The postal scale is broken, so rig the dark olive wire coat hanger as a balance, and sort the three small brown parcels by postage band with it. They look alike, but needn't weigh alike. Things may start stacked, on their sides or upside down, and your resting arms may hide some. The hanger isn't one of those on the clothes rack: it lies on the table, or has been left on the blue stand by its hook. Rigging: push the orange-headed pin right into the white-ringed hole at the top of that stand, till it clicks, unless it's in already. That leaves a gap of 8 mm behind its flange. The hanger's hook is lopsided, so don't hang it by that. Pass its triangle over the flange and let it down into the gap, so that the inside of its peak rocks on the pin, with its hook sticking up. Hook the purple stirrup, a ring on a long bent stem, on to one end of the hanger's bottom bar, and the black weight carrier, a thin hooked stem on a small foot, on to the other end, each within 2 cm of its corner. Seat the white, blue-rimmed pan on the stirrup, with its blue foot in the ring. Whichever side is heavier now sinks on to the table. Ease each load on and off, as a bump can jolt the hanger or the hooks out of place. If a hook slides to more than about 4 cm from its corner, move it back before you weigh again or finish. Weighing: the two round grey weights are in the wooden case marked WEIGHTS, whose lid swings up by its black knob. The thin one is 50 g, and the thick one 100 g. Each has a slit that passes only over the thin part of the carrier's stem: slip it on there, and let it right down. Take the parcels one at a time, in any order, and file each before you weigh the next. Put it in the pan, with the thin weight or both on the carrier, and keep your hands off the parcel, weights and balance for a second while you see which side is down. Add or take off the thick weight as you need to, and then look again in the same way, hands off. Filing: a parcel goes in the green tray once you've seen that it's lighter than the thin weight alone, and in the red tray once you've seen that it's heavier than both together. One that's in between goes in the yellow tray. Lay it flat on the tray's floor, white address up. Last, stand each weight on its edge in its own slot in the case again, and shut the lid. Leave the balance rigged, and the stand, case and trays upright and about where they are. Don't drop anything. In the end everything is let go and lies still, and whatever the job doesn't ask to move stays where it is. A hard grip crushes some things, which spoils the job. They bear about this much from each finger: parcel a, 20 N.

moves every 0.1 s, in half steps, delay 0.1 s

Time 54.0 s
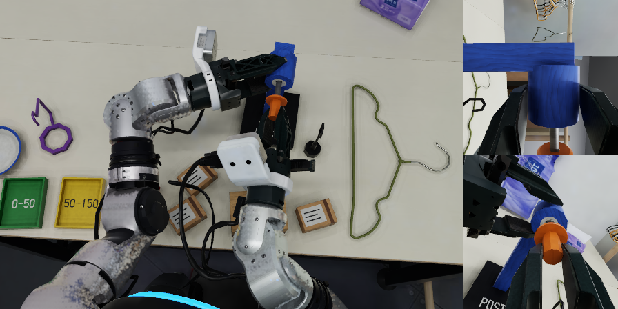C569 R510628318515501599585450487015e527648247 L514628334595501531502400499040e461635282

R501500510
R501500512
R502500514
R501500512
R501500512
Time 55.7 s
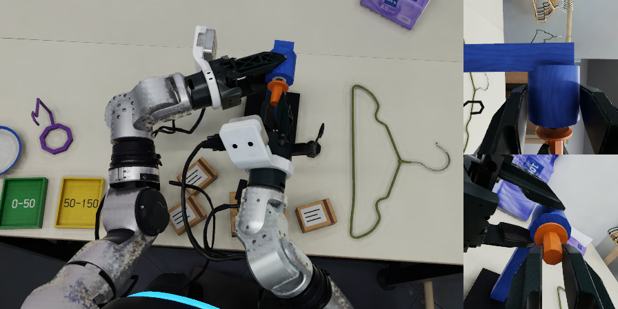C569 R510628324516500599585450487015e527646250 L514628335595501532501400501040e461635282

R500500492500500500513 L498502494
R498500492500500500508 L498500501502500499520
R498500494 L498500501502500499520
L499500502500500500518
L496494507
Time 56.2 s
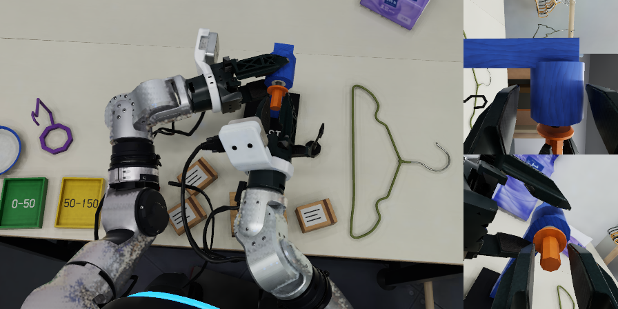C569 R510628323516500599585450487027e527647250 L514629333596502529502400499057e461635282

L497494505
L497492505
L499492502
L500492500
L500496500
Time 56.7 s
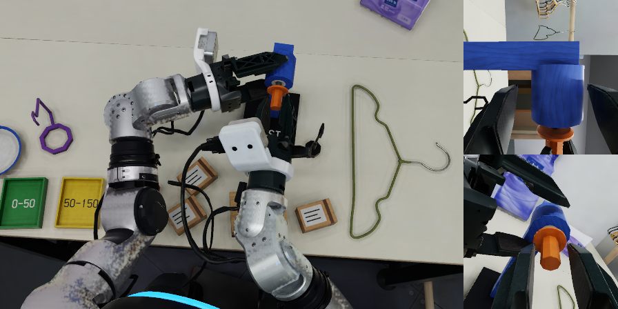C569 R510628323516500599585450487027e527647249 L514629334595502530502400500059e460635282

hold
hold
hold
R497500474 L479498493
R492500450 L456498485
R507512438496504507505 L440500480
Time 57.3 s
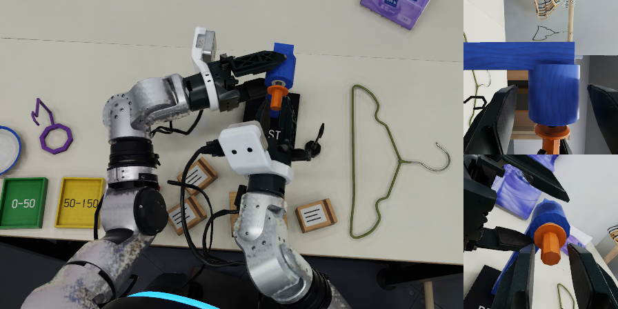C569 R510628322516501599585450487027e527647249 L513628334595502530502400500059e460635282

R525524441493508512505 L436500479
R544536450489512520500 L457500487
R553540460488514522500 L479500493
R548534472489512520500 L495506497
R547538474488512522500 L498508499
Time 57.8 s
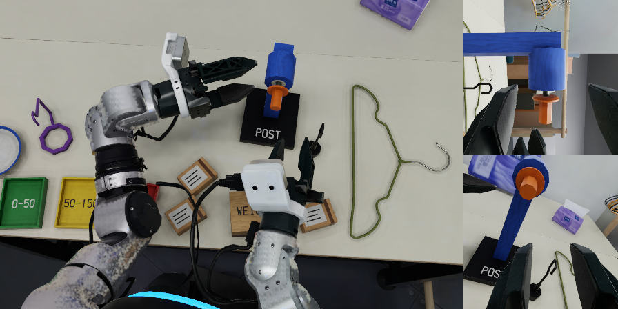C569 R518635309524511597589458483031e527652237 L503627331595500530501400499059e458637281

R546542472486512525500 L499508498
R544540473486510523500 L499506498
R542540473488510522500 L500504500
R546544472486510525500
R542542473486510523500
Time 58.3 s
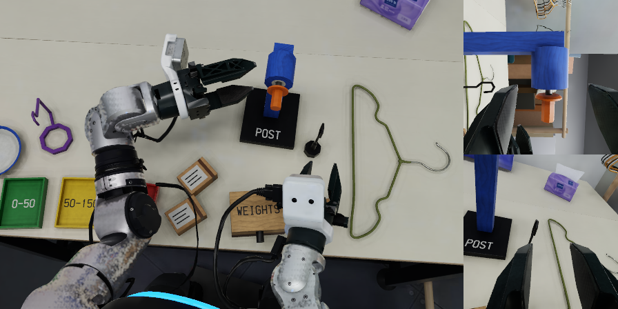C569 R529644303531525592593470477031e526654228 L503628330595501530501400500059e458638281

R542540473488510524500
R546546470486512525500
R542544471486510523500
R545540477486510525500
R550548477484512525500
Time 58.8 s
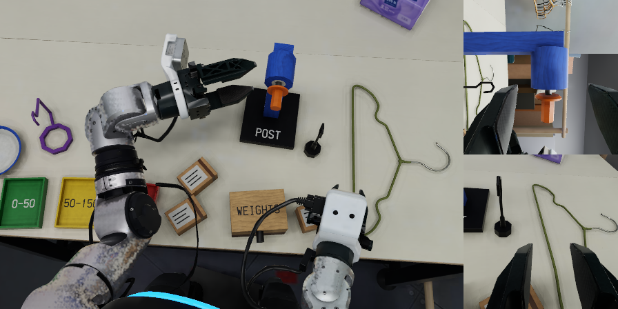C569 R540653296535539585594482470031e525654221 L503628330595501530501400500059e458638281

R543544482486510523500
R546550493485510521500
R549548505486508523500
R551546512486510523500
R544540515487508520500
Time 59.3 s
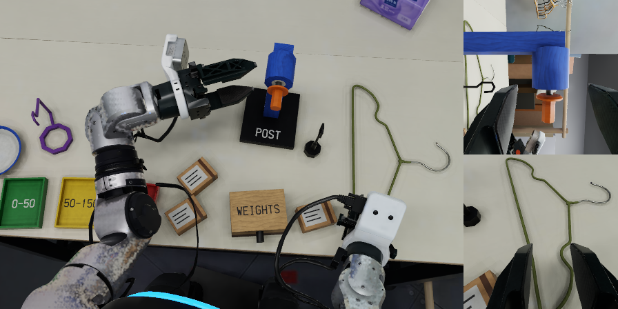C569 R552661295536552577592493461031e526654223 L503628330595501530501400500059e458638281

R534536515488506516500
R525530516491502513500
R518524513493500510500
R514518513496500509500
R510512512498500507500
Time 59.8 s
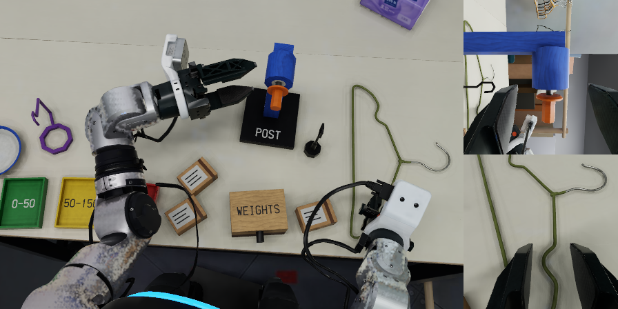C569 R560667297535560571590499457031e530653230 L503628330595501530501400500059e458638281

R508510512498500507500
R506508513497498505500
R506508513498498507500
R505510511498498507500
R500506508
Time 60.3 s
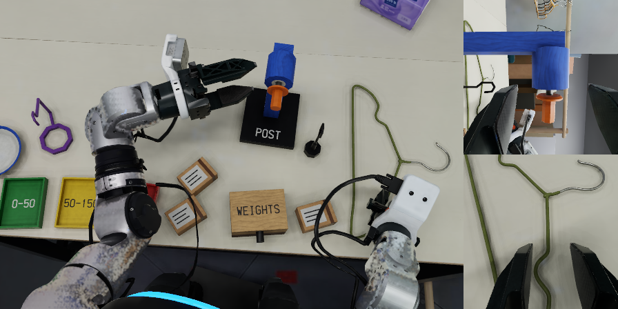C569 R563669299535563570589500455031e532652232 L503628330595501530501400500059e458638281

R496502507
R494498508
R493498506
R493500506
R493500506
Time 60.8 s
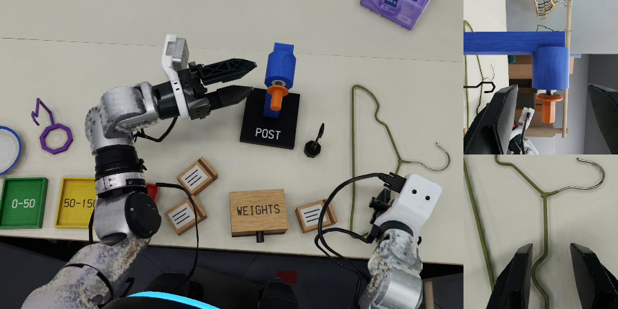C569 R564670299534564569589501455031e532652233 L503628330595501530501400500059e458638281

R493500504
R495498504
R497498503
hold
hold
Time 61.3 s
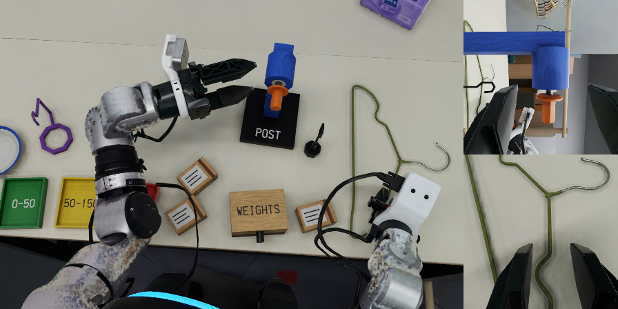C569 R563670300533564570590502456031e532652233 L503628330595501530501400500059e458638281

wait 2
R507512510
R512522520500502500500
R510522520
R509520518
R511518516
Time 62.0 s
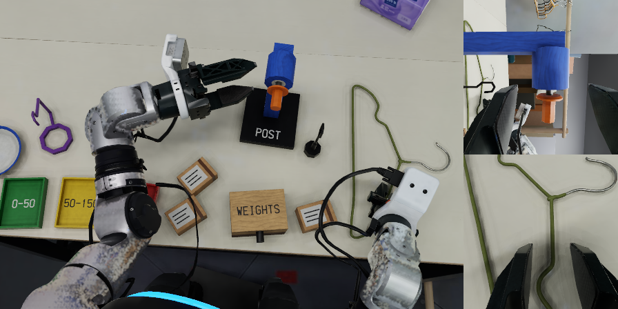C569 R564672303532564570590503456031e533652234 L503628330595501530501400500059e458638281

R513520515
R511516509
R510512507
R509510510
R510510512
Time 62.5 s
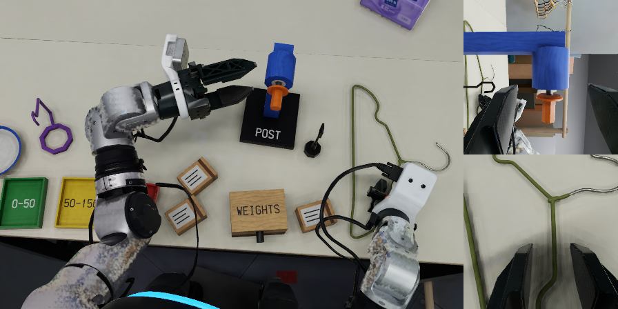C569 R565676306532564570590503456031e533651235 L503628330595501530501400500059e458638281

R510510512
R510508507
R507504504
R504504499
R503504497498502499469
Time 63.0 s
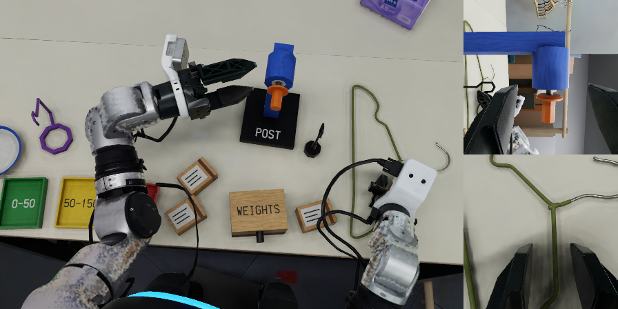C569 R566677308532563570590503456031e534651237 L503628330595501530501400500059e458638281

R503504497498502499469
R503504497498502499481
R503504495
R503504495
R501504496
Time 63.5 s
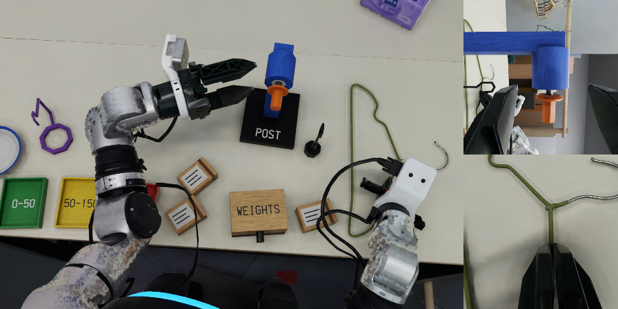C569 R566677308533563570590503456004e534651237 L503628330595501530501400500059e457638281

R501504496
R501504498
R501504498
R501504498
R501504498
R501504498
R501504498
R501504498
R499474498 L479520512510500512500
R499446498 L460538526520500526500
R499448498 L465540523515500525500
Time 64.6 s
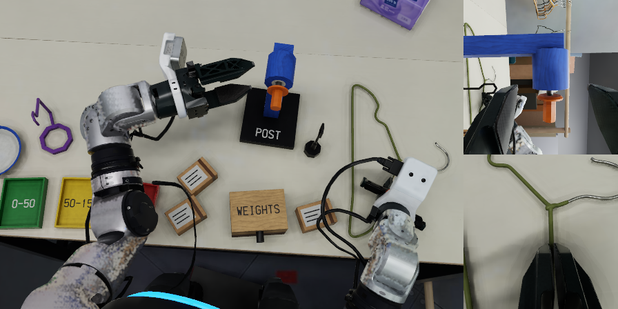C569 R566676308533564569589502455003e534651237 L502628331595501530502400498059e457637281

R498438501512492492497 L470546519514504527500
R495434497518484484497 L465546524516502529500
R494442500517484487497 L465540524513500525500
R487446498522480483497 L469544521515502525500
R488446487525476478497 L460544528520502527500
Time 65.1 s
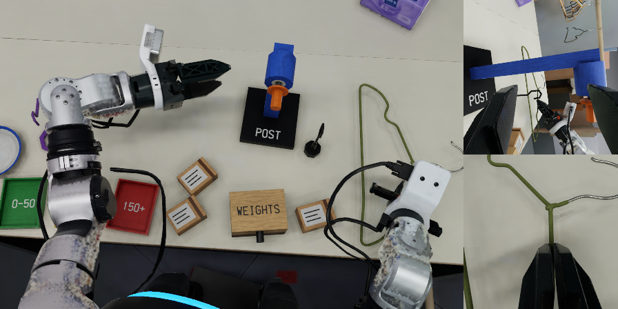C569 R568667303536561571591496458003e537650234 L492638337593518530524404483059e443630285

R490450493524478481497 L462536527517498524500
R487440498527474478497 L462536521515498523500
R485438490528472475497 L455534523517498524500
R490434478530470468497 L430532518518492526500
R484428482533468470497 L421524506515488523500
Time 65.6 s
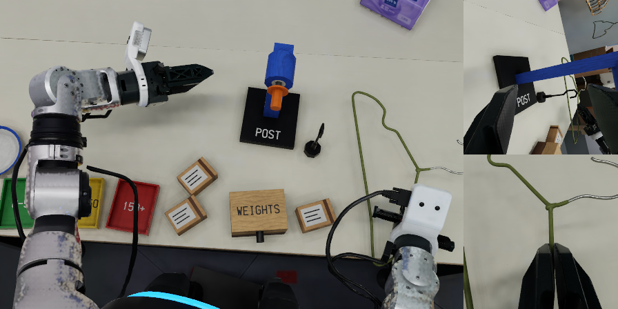C569 R568662298534550580594486469003e539651223 L484645341589531533540412473059e438625286

R488440493527476478497 L441506498512490513500
R490442493524480481497 L445484491509486504500
R495446489521482479497 L440476480506484498500
R496448480522480475497 L423472470503480497500
R497456490520484482497 L447468482505486496500
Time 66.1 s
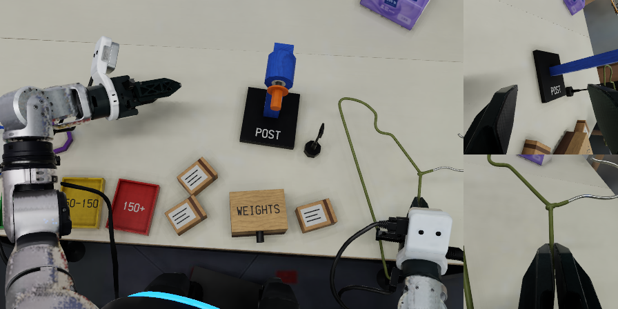C569 R566654293526533591595474483003e540648209 L468651338581541542554420474059e430630279

R495456489520484482497 L447468482505484496500e462508463
R498458484517484480497 L435472477506480498500e458506456
R498454478518482476497 L422470468505478496500
R498460486516486483497 L451466481507486494500
R498462484516486483497 L443466481505484496500
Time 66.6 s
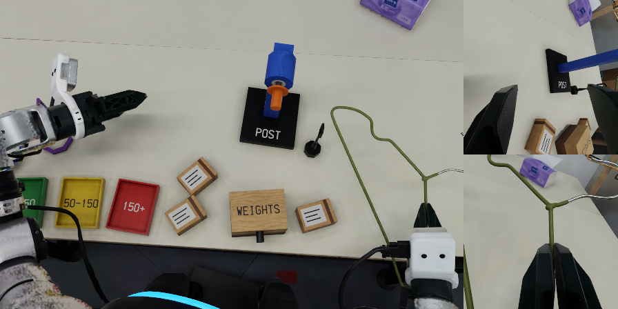C569 R565649289520522596593464489003e540645203 L457649333575542550558421480059e422633271

R498460480515484481497 L433472476504482499500
R499456473518482476497 L417474465504478499500e454490440
R497462482515486481497 L440474478506484498500e461486451
R496464485515486481497 L441470482508482498500
R495464483515484481497 L438470478507480496500
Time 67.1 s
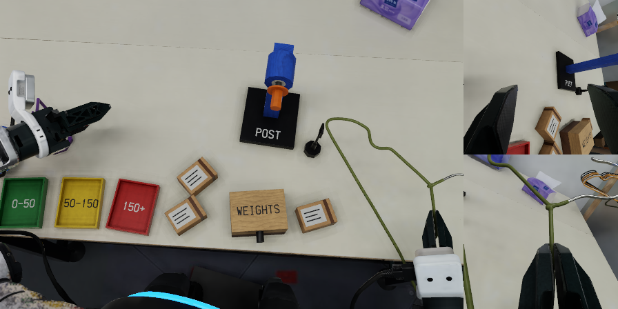C569 R565643286512511599589455494003e539643198 L444646326569544558560421488059e416632262

R495462476516482477497 L416472468504476499500
R494468481514486484497 L438470478506484500500
R492470486512486484497 L438470478506484500500
R488470489512486484497 L430474472504480501500e476474453
R488468487515484481497 L415476464502476501500e472468446
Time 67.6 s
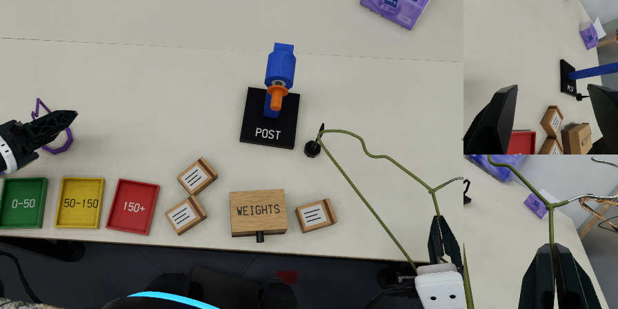C569 R564638283503502600583444499003e540642196 L431644320562543566561421495059e412630254

R490472488512488484497 L438472480506482500500
R488478495511490487497 L441466482508484500500
R482478501511488487497 L428472475505480503500
R476478505510486485497 L410478463501476504500
R482482501509490489497 L433480476503482503500
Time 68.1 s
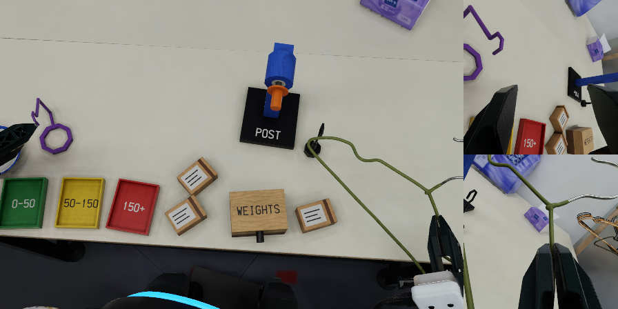C569 R562635282496496600578438500003e540642197 L420641315554543572561421501059e408626246

R482482501509490489497 L430478474503480503500
R480482504511490487497 L425478470503480503500e487460462
R476480505510486485497 L410478461502476506500e485448456
R482482501509490489497 L433476477504482505500
R465482516511486487497 L460476493507488504500
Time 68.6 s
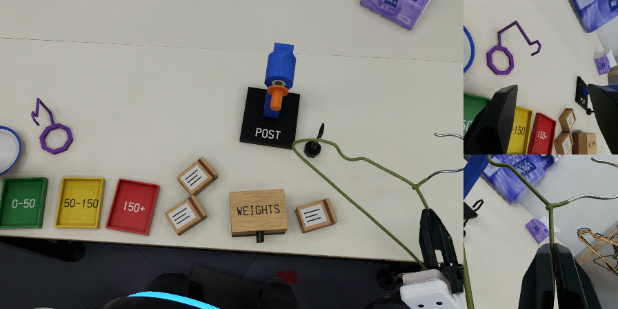C569 R558633284489491599573432502003e541643199 L406640307545545577561422510059e406619239

R447480534515482481497 L481482499505494503500
R439482540517480479497 L483488499501494504500
R434484540517478479497 L484492496501496504500
R432486540517478479497 L487490498501496504500
R436486539515478479497 L491492498
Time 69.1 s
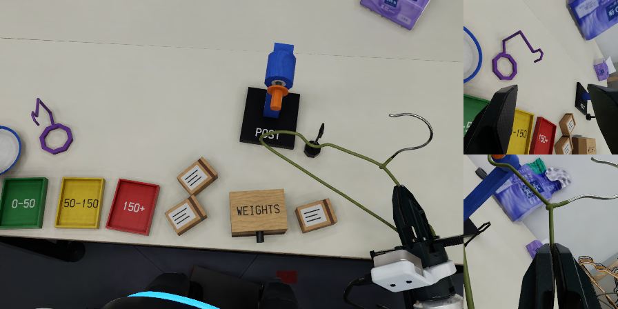C569 R549631291476485596564423504003e542646206 L402638307541543580561421511059e405618238

R434488540515478479497 L494494500e498488492
R432486540516478477497 Le498488492
R436486539517478479497
R434488540515478479497 L503498503
R436488539515478481497
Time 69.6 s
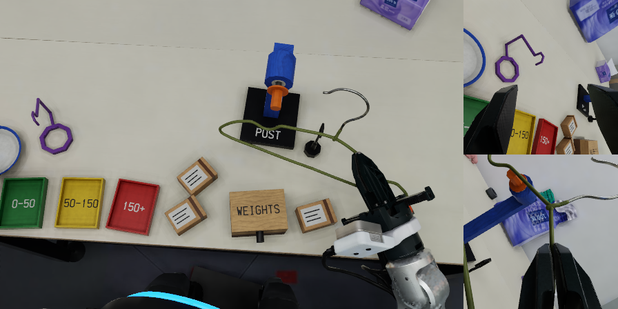C569 R534628303458480588549413503003e544648219 L401636307540543581562422511059e405616237

R437488535515480481497
R458492520511486487497
R465494516509488489497
R469490515510488491497
R467486516510488491497
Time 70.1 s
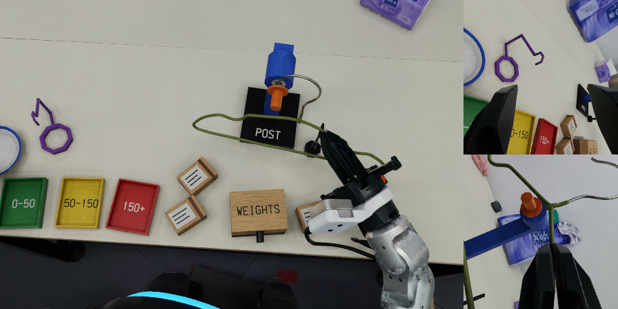C569 R525627309448479583539408502003e544648228 L401637307540543581562422511059e405616237

R472488512509488493497
R477488509509490495497
R481488507507492496497
R483486505507492496497
R483484505507492496497
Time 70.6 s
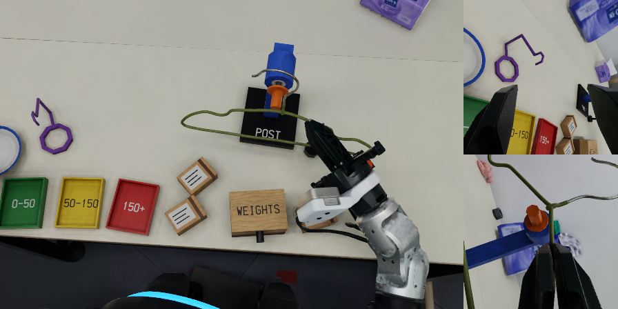C569 R520627313441479578534406500003e544647234 L401637307540543581562422511059e405616237

R483486505507492496497
R487486504508494498497
R490486501506494500497
R493486498506496500497
R496484495504496501497
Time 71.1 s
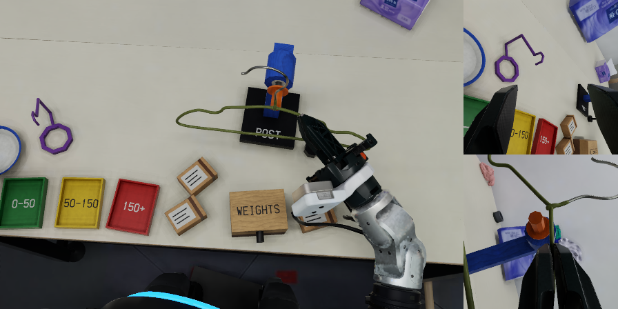C569 R518627315439480577531405500003e544646237 L401637307540543581562422511059e405616237

R496484495506496500497
R496484495504496501497
R496482495506496500497
R499486496
R501486496
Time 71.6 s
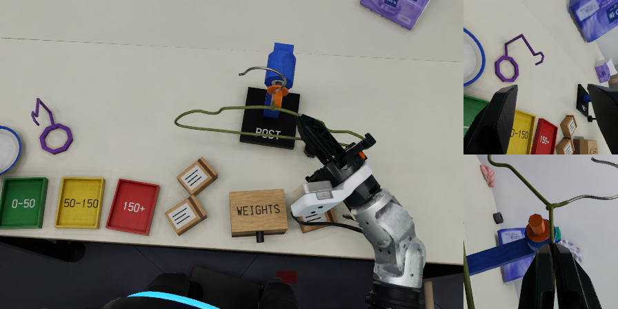C569 R517627315438479576531405499003e544646237 L401637307540543581562422511059e405616237

R501492498
R499494498
hold
hold
hold
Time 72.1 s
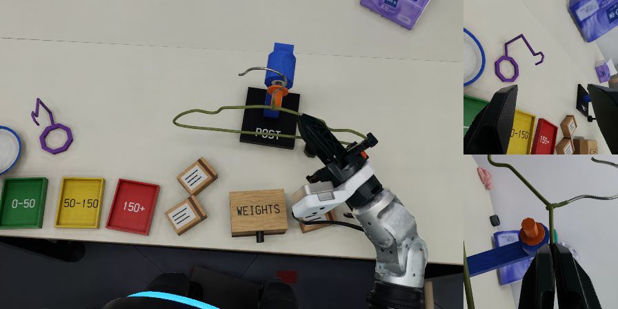C569 R517625314437478575531405498003e545646237 L401637307540543581562422511059e405616237

hold
R507500510502500501497
R512498520504500501497
R514502535
R513510544
R507514548
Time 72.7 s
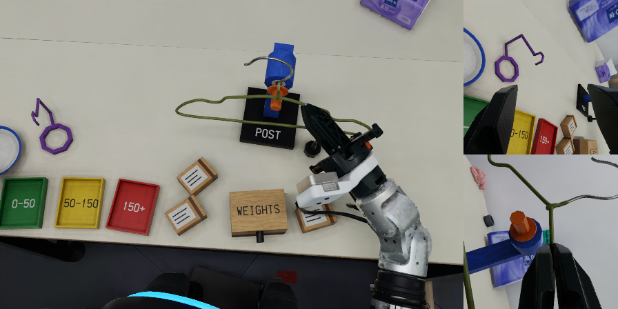C569 R518623317438475574532406495003e545645240 L401637307540543581562422511059e405616237

R506516542
R506514536
R502512520
R501512510
R501508502
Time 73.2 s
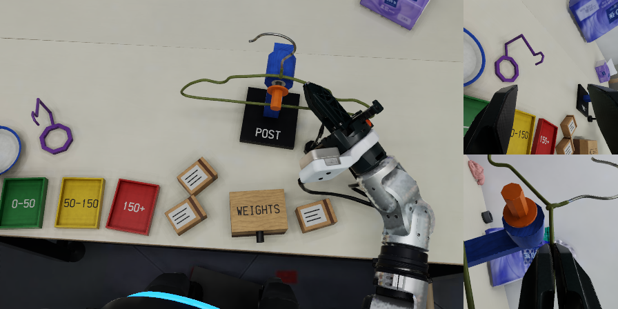C569 R520624325438475574532405495003e546640248 L401637307540543581562422511059e405616237

R498514501
R498516501
R498522501
R498524501
R498524501
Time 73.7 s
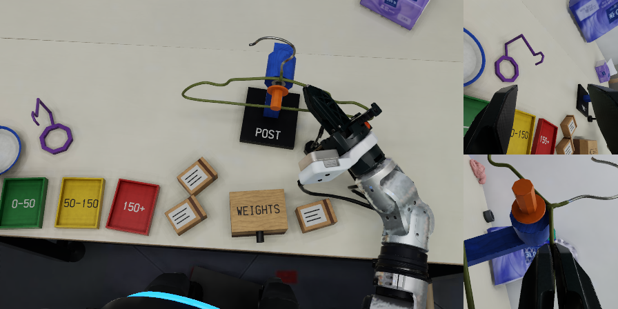C569 R520626325438475574532405495003e546640248 L401637307540543581562422511059e405616237

R498524499
R498520501
R496512499
R496510501
R496506501
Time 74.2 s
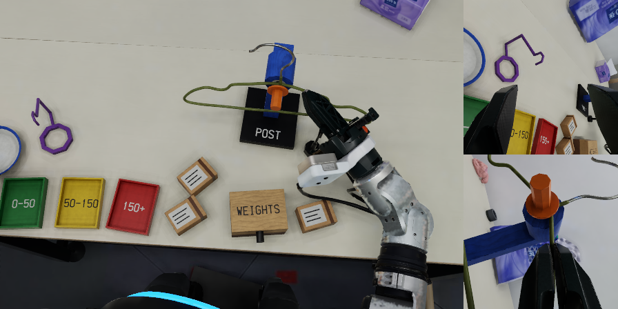C569 R520629325438475575532405495003e546640249 L401637307540543581562422511059e405616237

R498506501
R498506501
R498504501
R498504501
R498504501
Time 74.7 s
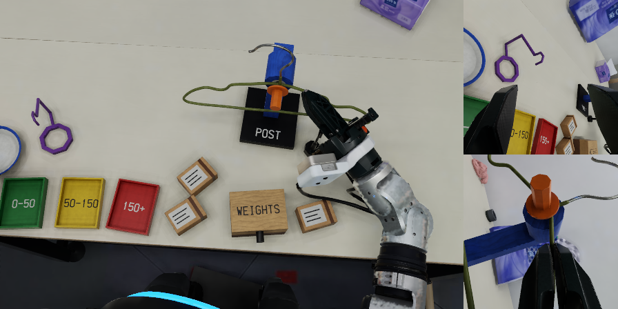C569 R520629325438475574532405495003e546640249 L401637307540543581562422511059e405616237

R498504501
R498504501
R500504500
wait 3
R500502500500500500514
R500502500500500500514
R500500500501500502511
R502492499
R502492499
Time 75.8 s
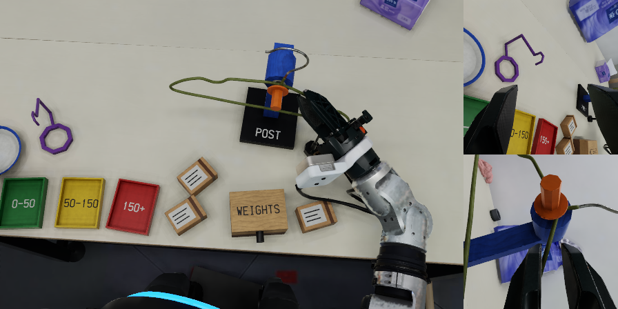C569 R519631325437477574530405497016e546640249 L401637307540543581562422511059e405616237

R502494499
R502494499
R502494499
R502496499
hold
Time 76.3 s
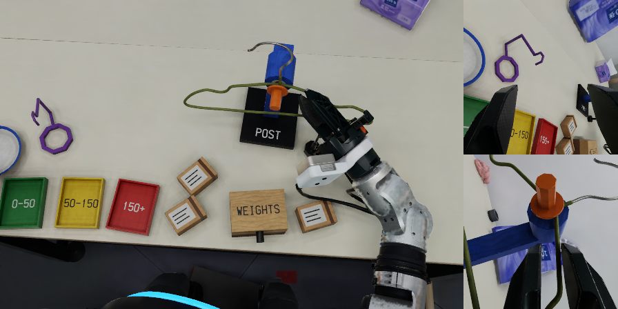C569 R520630325437476574532405496016e546640249 L401637307540543581562422511059e405616237

hold
hold
hold
hold
hold
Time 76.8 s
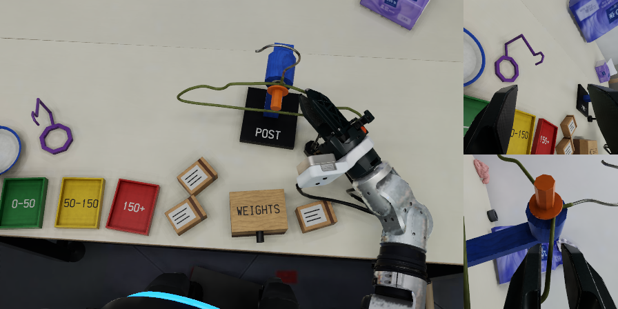C569 R520630325438476574532405496016e546640249 L401637307540543581562422511059e405616237

hold
hold
hold
hold
hold
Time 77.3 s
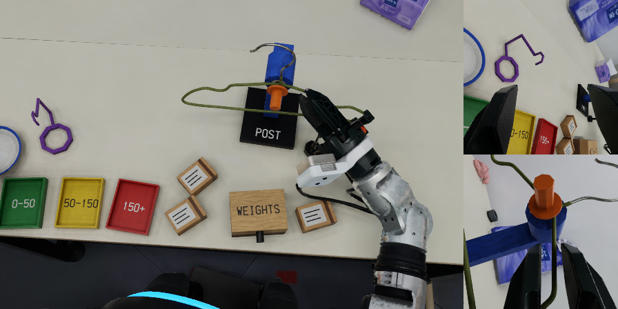C569 R520630325438476574532405496016e546640248 L401637307540543581562422511059e405616237

hold
R515506481 L510520505498496515523
R531514464 L518540513498492530523
R530512439 L528548519501492539513
R518504426 L529548521499492542500
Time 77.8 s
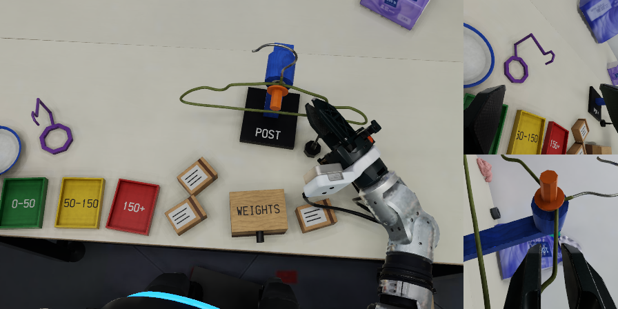C569 R522632323438477575531405497016e547641246 L401640307534547581567427514080e406620235

R506494442 L521534515499494532500
R522484475 L521534517499494532500e524548504
R541484499 L520544519498490538500e529552506
R537494504 L524558518496488545500
R520500503 L524558518495488549500
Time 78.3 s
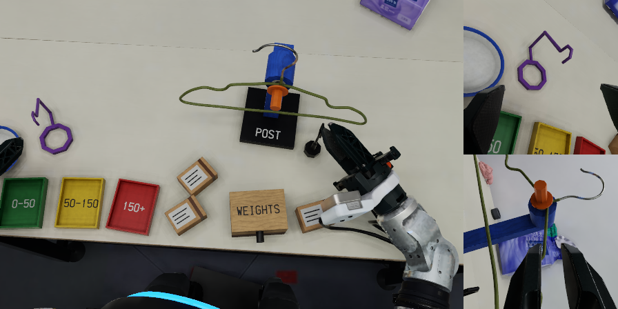C569 R528631313437476574531405496016e550642238 L407651311514554583583448520081e412632234

R506500500 L527554521495490549500
R504498501 L527554521497490549500
R504498501 L524550520498492544500
R504500501 L521542517499492540500
L519532515499494534500
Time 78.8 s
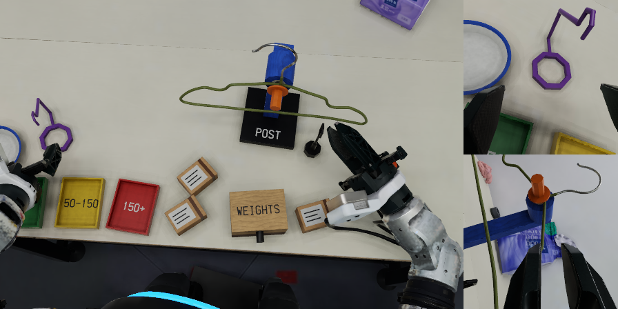C569 R529631313437476574532405496016e551641238 L411663315489558581593477528081e419641235

L513518511500496523500
L513514509501498518500
L511512509501498516500
L513512511501498516500
L513510511502498514500
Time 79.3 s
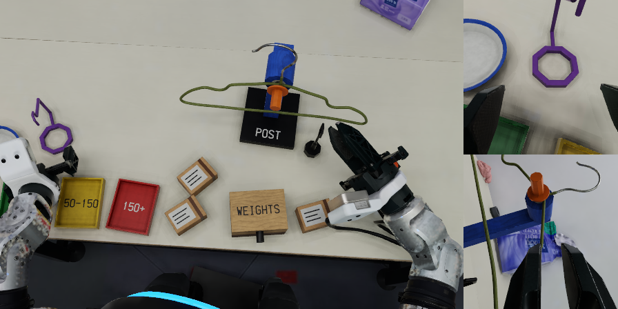C569 R530631313438476574532405496016e551641238 L414668317478556580595492532081e422644236

L513512509501498512500
L511512509502498514500
L511510509500498515500
L510506505501500510500
L508500506
